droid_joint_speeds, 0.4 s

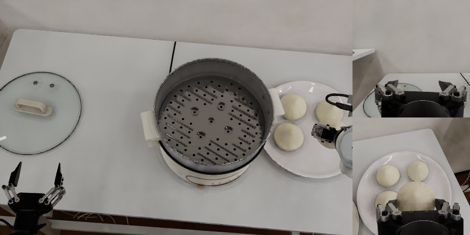R joints -27 30 -15 91 106 -40 48, 576 -399 148, 50 -9 -86, -19 -98 0, 76. L joints 107 -77 -33 -122 -9 -5 -11, 380 306 202, 98 13 -17, 12 -99 -6, 90. Camera 111 -53 1089, 44 6 -90, 13 -99 0

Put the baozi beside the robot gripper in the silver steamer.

[0.83, -0.10, -0.62, 0.23, 0.60, -0.03, 0.35, 0.17, 0.00, 0.00, 0.00, 0.00, 0.00, 0.00, 0.00, 0.00]
